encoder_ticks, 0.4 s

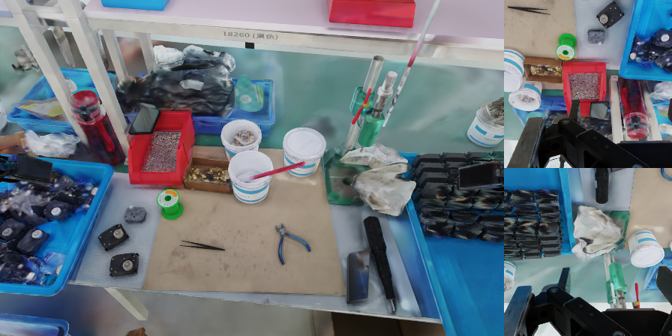R joints -3 -63 -9 -159 -4 126 -5, 351 -365 419, 50 1 -87, 3 100 3, 88. L joints 4 -63 7 -159 1 125 8, 347 361 411, 48 -2 -88, -1 100 -2, 88. Camera 53 -11 811, 63 2 -77, 3 -100 0
2018,1330,1949,244,2005,3480,1992,88,2093,1329,2131,237,2060,3475,2139,88

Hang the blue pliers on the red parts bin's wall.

2048,1354,1968,203,2013,3538,2003,88,2093,1329,2131,237,2060,3475,2139,88
